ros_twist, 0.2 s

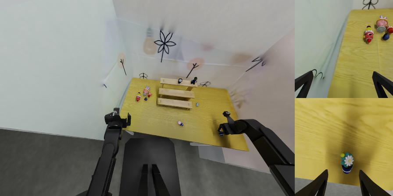R 312 -509 58, -2 -2 -100, 5 -100 2, 53. L 402 205 150, 82 10 -56, 2 -99 -15, 99. Base. Camera 220 26 676, 50 0 -86, 0 -100 0

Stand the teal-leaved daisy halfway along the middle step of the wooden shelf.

right_twist: {linear: {x: -0.012, y: -0.028, z: -0.006}, angular: {x: -0.01, y: 0.12, z: 0.00}}
right_gripper: {position: 0.054}
left_twist: {linear: {x: 0.000, y: 0.000, z: 0.000}, angular: {x: 0.00, y: 0.00, z: 0.00}}
left_gripper: {position: 0.099}
cmd_vel: {linear: {x: 0.000, y: 0.000}, angular: {z: 0.00}}
